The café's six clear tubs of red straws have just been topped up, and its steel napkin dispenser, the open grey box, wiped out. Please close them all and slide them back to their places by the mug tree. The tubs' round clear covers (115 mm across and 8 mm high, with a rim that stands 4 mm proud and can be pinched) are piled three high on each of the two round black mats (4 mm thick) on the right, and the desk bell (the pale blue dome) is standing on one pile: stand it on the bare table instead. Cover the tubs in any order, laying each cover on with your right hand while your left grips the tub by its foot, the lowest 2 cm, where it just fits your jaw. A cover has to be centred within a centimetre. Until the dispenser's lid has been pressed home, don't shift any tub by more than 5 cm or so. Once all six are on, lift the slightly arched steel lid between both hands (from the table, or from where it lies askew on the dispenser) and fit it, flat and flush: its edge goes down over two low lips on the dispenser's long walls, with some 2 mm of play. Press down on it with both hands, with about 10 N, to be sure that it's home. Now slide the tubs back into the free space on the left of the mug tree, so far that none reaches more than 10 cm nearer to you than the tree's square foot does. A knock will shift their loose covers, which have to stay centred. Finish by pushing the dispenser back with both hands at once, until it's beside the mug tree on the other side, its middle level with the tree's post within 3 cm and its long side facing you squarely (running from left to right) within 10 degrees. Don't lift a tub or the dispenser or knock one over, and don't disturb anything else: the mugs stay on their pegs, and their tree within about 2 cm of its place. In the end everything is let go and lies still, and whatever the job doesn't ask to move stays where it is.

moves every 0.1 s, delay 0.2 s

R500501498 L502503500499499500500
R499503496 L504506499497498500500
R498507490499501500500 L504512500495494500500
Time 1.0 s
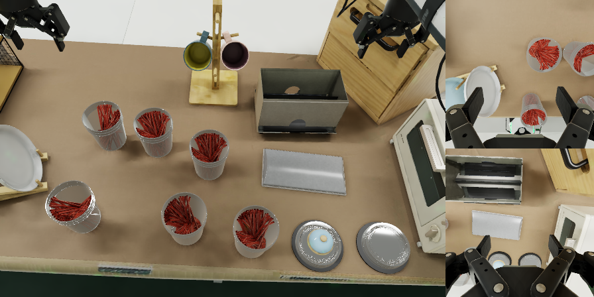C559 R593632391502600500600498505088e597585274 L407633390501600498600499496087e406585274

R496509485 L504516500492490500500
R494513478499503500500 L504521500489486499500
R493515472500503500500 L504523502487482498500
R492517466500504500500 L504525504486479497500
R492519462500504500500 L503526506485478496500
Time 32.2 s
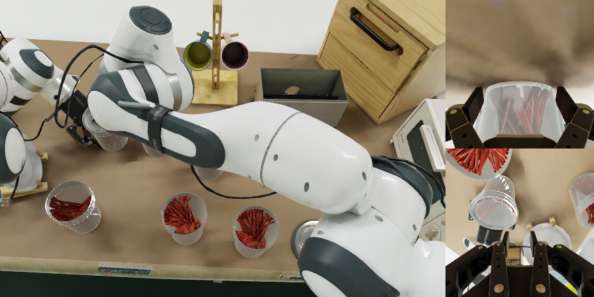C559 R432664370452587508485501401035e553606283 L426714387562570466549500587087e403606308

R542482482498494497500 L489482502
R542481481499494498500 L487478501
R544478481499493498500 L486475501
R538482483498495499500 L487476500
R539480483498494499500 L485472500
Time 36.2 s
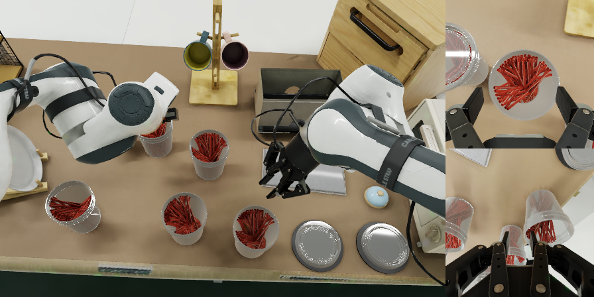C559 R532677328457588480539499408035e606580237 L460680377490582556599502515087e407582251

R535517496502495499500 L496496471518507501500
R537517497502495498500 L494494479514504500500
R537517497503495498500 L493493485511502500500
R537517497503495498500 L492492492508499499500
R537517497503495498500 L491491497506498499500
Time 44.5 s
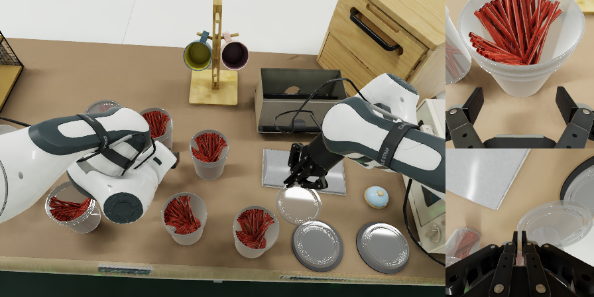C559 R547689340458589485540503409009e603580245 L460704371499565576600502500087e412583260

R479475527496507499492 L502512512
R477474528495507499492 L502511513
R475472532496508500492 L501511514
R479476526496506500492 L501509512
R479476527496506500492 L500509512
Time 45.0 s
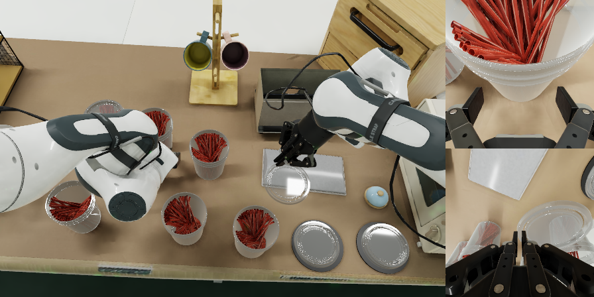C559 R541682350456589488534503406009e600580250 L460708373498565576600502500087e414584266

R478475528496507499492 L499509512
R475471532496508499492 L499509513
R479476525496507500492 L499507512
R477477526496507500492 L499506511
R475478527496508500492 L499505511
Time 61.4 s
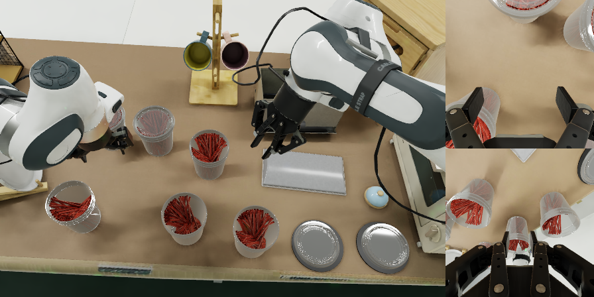C559 R527662345463589472562501422035e596580254 L434681351493599512596503528087e391584238

R539516473499490499500 L478493496477494487500
R539515473500490499500 L478492497477494487500
R538515473500490499500 L477492498478494486500
R538515473500489499500 L475492499479493486500
R538515474500489500500 L473493499479493485500
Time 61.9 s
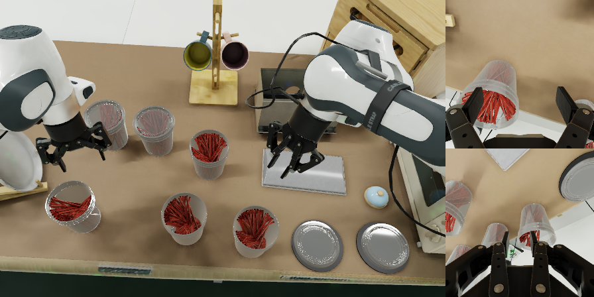C559 R538670337468589467572500431035e599580250 L424681343505598479592503538087e392583245

R537515474500489500500 L473493500480493485500
R537515475500490500500 L473493501481493484500
R537515475500490499500 L476494504485494486500
R537515476500490499500 L479494506488495487500
R537516476500490499500 L485495508492497489500
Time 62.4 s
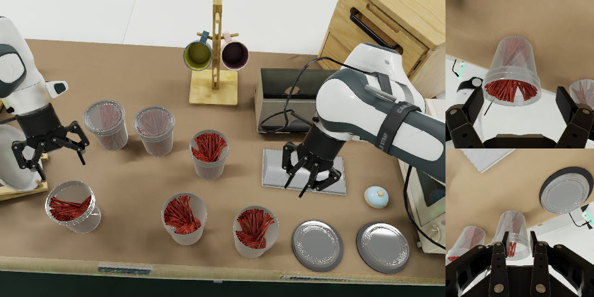C559 R549678328473589462582500442035e602580246 L414680338522585453588504548087e396583257

R536516476500490500500 L488494510495498491500
R538518475501489500500 L492495512498499493500
R540519475501489500500 L495494513501500494500
R541520474501488500500e510502478 L497495513503501495500
R533515480502491500500e508502481 L497494512503501495500
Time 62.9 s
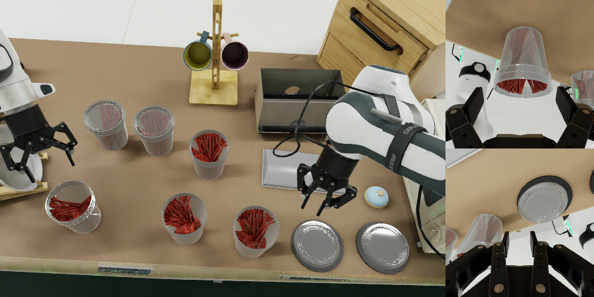C559 R560686320479588458589499454035e605580242 L410680336530576443586505552087e400583266

R531514482502492500500 L497494511504500495500
R530514482502491500500 L497494511504500495500
R531516481502491499500 L497496509503500496500
R530517482502491499500 L497497506502500498500
R523512487502494500500 L499499503
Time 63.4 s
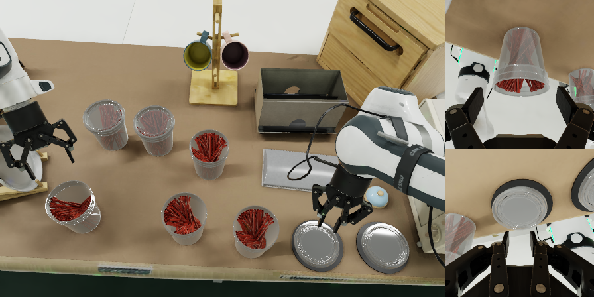C559 R569693312483588455594500465035e607580239 L410679338532576443586502551087e401584267

R520511490502495500500
R518510492502496500500
R517510494502497500500
R514507495
R512506497
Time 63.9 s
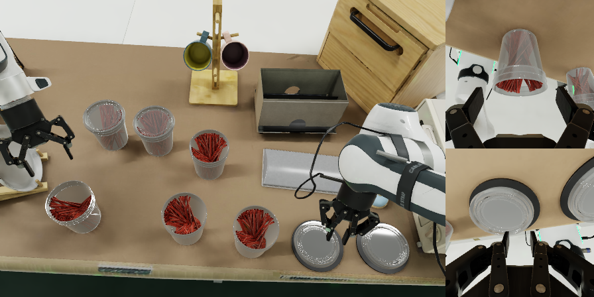C559 R576700307488588454597500474035e608580237 L409678339534576445586499551087e401584268

R511505498502499500500
R511505498
R510505499
R509506499
R509506500
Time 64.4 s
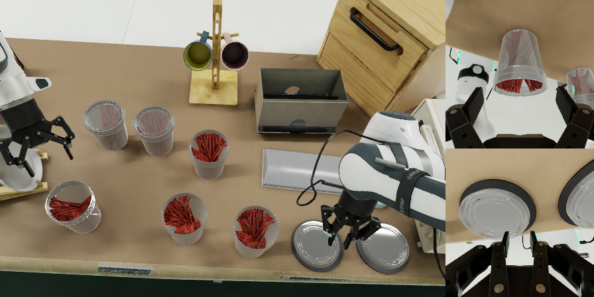C559 R578704305488588454597500476035e608580237 L409678339534576445586500551087e401584268

R508504501
R508502502
R508500502
R508499503
R508499503
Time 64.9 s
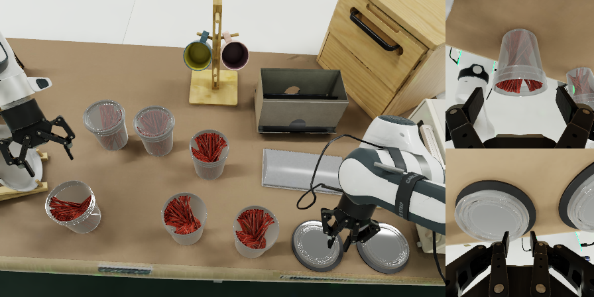C559 R578706304488589455597501477035e608580237 L409678339534576445586500551087e401584268

R508499503
R507499502
R504499502
R502499501
hold
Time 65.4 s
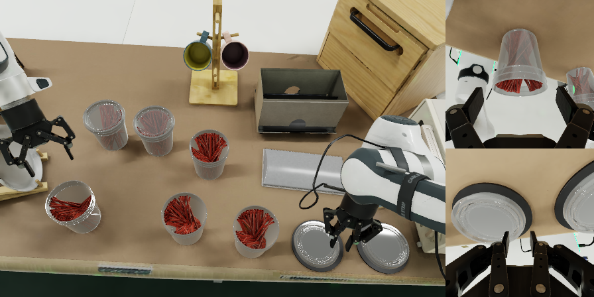C559 R580706305489589455597500476035e608580237 L409678339533576445586500551087e401584268

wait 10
R499502499499499499500
R499506498
R499509498
R499512498
R499514498
R499516498
R499514498
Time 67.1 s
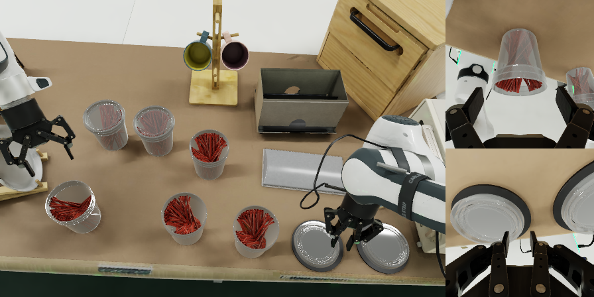C559 R580706305489589456597500476035e608580237 L409678339534576445586500552087e401584268

R499513498
R498511498
R498510498
R498508498
R498507499499500500465
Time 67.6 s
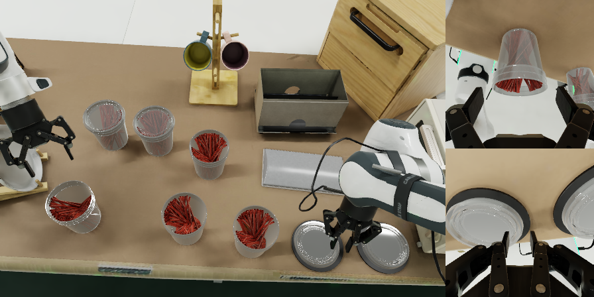C559 R581709305489589455597500477035e607580238 L409678339533576445586500551087e401584268

R497507499499500500465
R497507499499500500466
R497506499499500500482
R497505499499500500489
R497505499499500500490
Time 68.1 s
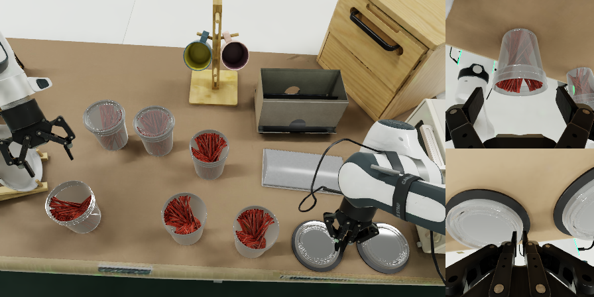C559 R581709305490589455597500477011e607580239 L409678339533576445586500551087e401584267

R497505499499500500490
R497505499
R497505499
R497505499
R497505499
R497505499
R497504499 L500497500
R497502499 L500494500
R497496499 L500495499
R497490499 L500497499
R497475499 L501509497
R497461499 L502521496
R497448499 L503529495
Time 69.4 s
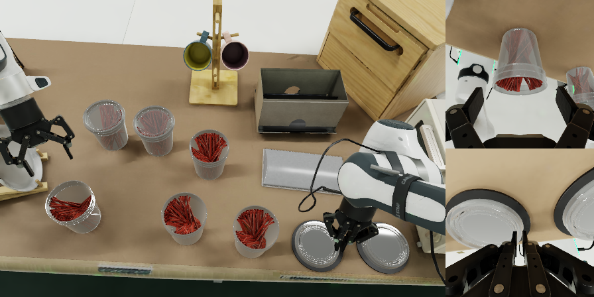C559 R581709305490589455597500477011e607580238 L409678339533577445586499551087e400584267

R498441499 L503533497
R500443498 L503532498
R499443497 L504533499
R498444496501502498490 L505534499
R498451496500502498490 L505530500
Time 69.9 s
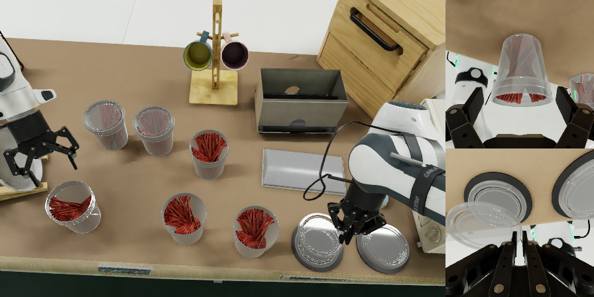C559 R579695306488588454598502478011e610581232 L410686336533576444585501552087e401584267

R492454496500503498490 L506533498
R487457496500504498490 L508536498501501497500
R477465496499506498490 L509539496501501497500
R468471495499507499490 L510540495501500497500
R461480494498507499490 L511537494
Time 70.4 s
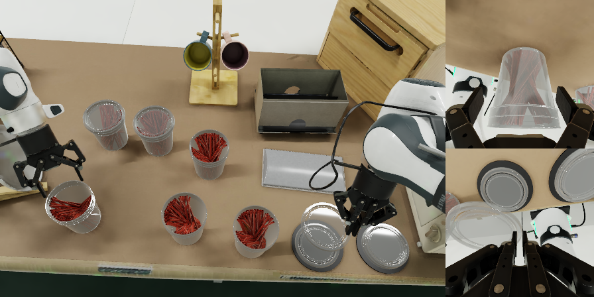C559 R577680306489589456597501477011e612583226 L411696333532576444586502551087e402584269

R458486494498507499490 L512534493
R457489495498508499490 L513529493
R456492498498508499490 L513525492501500497500
R456493500498509499490 L512522493502500497500
R455495501498509499490 L511519494502500497500
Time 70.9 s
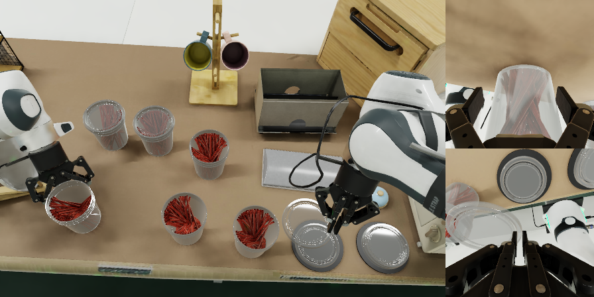C559 R565675305487589457596501472011e612583226 L413707329532576444586502551087e403585271

R451495502499509499490 L509515497502499498500
R448495502499509500490 L507510499502499498500
R446494501499510500490 L506507501502499497500
R457494501498508499490 L506505503502499497500
R457494501498508499490e482496512 L506504503502499497500
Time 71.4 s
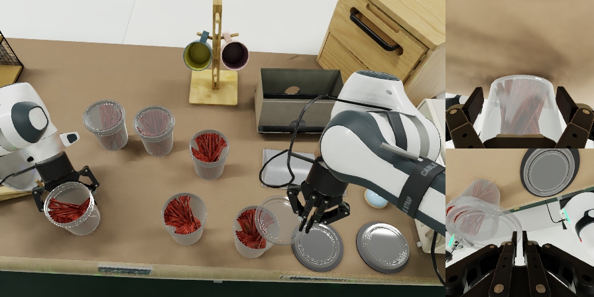C559 R548675306483589458593501463011e609581230 L416713325531576443586502550087e404585271

R454494502498509500490 L507503503502499497500
R448495502498510500490 L507503502502499497500
R458495502498508499490 L507502502502499497500
R457495502498508499490 L506502503502499497500
R454495502498509500490 L506502504502499497500
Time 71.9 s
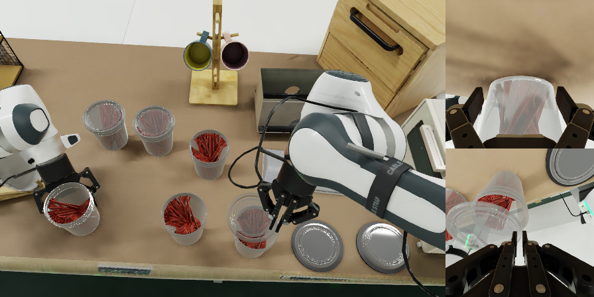C559 R532675306480589460590501456011e604580234 L416713324531576443586502550087e404585271

R448495501498510500490 L505502504502499498500
R456495500498508500490 L505502504502499498500
R455495500498508500490 L504502503
R452494500498508500490 L502501502
R447494500498509500490
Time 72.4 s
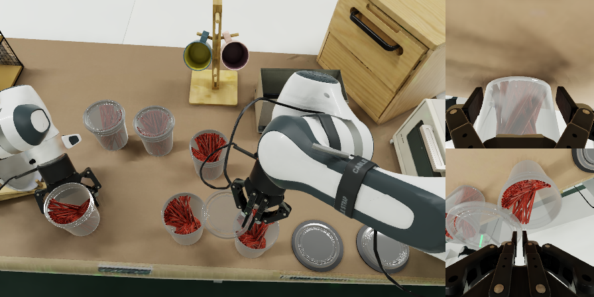C559 R518675307477589462586501450011e600580239 L417714324532576444586501551087e404585271

R455495500498508500490
R454495500497508500490
R452495500497509500490
R446495500497509500490
R454495499497508500490
